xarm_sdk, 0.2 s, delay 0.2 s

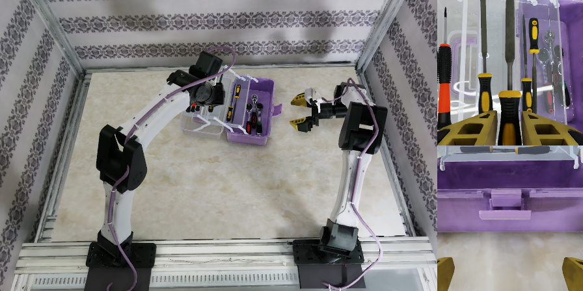R 480 -261 51, 16 95 -28, 98 -17 -2, 84. L 453 19 185, 51 -26 -82, -19 -96 18, 16. Camera -170 2 965, 49 1 -87, -1 -100 -2
right.set_servo_cartesian([480.5, -261.1, 51.2, -176.5, -73.7, 76.7])
right.set_gripper_position(767)
left.set_servo_cartesian([452.9, 18.6, 185.1, 167.3, -32.8, -4.5])
left.set_gripper_position(146)

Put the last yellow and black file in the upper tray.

right.set_servo_cartesian([480.5, -261.1, 51.3, -176.5, -73.7, 76.7])
right.set_gripper_position(771)
left.set_servo_cartesian([465.3, 26.8, 183.8, 168.3, -33.6, -1.9])
left.set_gripper_position(0)
